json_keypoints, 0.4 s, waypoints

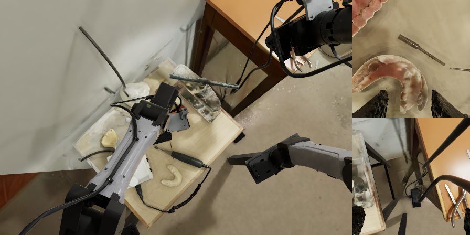R 282 -354 313, 49 -1 -87, 1 -100 2, 94. L 265 1 20, 1 -1 -100, -98 19 -1, 43. Camera 145 2 775, 17 -9 -98, -46 -89 0
{"right": {"points": [223.7, -352.6, 418.0, 281.8, -296.8, 312.4, 282.9, -410.8, 314.3]}, "left": {"points": [264.5, 1.6, 139.6, 234.3, 6.9, 19.4, 296.3, -5.3, 19.9]}}

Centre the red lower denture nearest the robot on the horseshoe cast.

{"right": {"points": [223.6, -352.6, 418.1, 281.6, -296.8, 312.4, 282.7, -410.8, 314.3]}, "left": {"points": [262.7, 2.3, 131.2, 231.6, 9.3, 11.2, 294.2, -2.5, 11.2]}}
